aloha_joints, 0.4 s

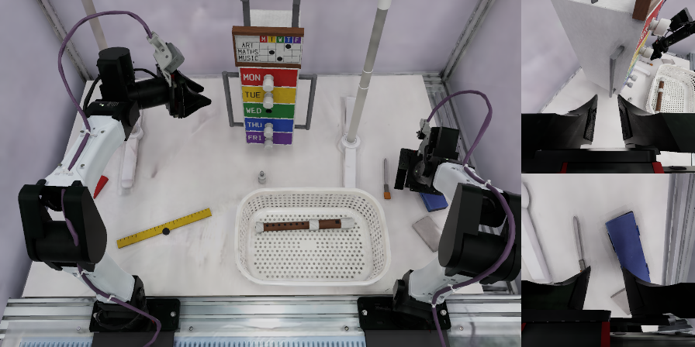R joints -14 88 44 -14 -3 -3, 321 -383 40, 52 -9 -85, -19 -98 -1, 64. L joints -3 93 77 -5 58 18, 433 145 282, 46 -87 -20, -89 -47 0, 38. Camera -175 0 944, 51 2 -86, 0 -100 -2
[-0.055, 1.631, 1.349, -0.083, 1.006, 0.313, 0.43, -0.251, 1.537, 0.774, -0.243, -0.049, -0.054, 0.71]

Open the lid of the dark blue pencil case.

[-0.055, 1.631, 1.349, -0.083, 1.006, 0.313, 0.43, -0.281, 1.504, 0.793, -0.202, -0.086, -0.125, 0.72]
